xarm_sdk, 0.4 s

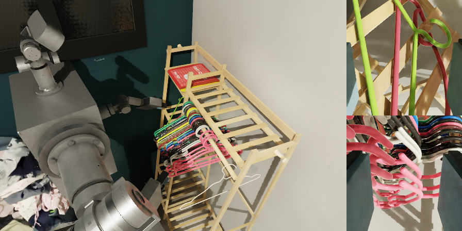R 260 -154 169, 88 47 1, -1 -1 100, 30. L 525 303 123, 85 -6 -52, 30 -77 57, 41. Camera 20 -580 955, 41 62 -67, 83 -55 0
right.set_servo_cartesian([260.0, -154.3, 168.6, 89.3, 0.0, 118.3])
right.set_gripper_position(315)
left.set_servo_cartesian([524.5, 303.3, 123.5, 132.5, -39.3, 55.9])
left.set_gripper_position(429)

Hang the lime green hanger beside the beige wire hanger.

right.set_gripper_position(312)
left.set_servo_cartesian([531.0, 281.9, 113.9, 134.8, -35.7, 54.1])
left.set_gripper_position(437)
